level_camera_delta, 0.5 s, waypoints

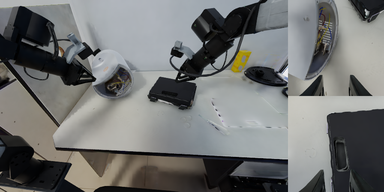R 129 253 406, -52 81 27, 50 2 87, 30. L -212 209 377, 47 69 55, 64 17 -75, 30. Camera 413, -4 64 77, 100 6 0

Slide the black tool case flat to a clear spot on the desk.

R491497501499493476501 L544592486488506483499
